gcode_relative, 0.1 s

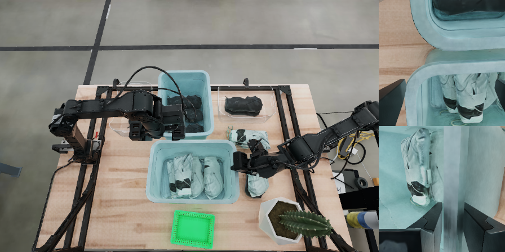R -88 -149 174, 3 68 -73, -2 -73 -68, 16. L 15 116 214, -1 -10 -100, 0 -100 10, 80. Camera -260 7 934, 41 1 -91, 0 -100 -1

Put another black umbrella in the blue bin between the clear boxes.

T1 G91 G1 X0.0 Y0.0 Z0.0 A0.0 B0.0 C0.0 S0.0
T2 G91 G1 X4.4 Y4.0 Z1.1 A0.0 B0.0 C0.0 S80.1
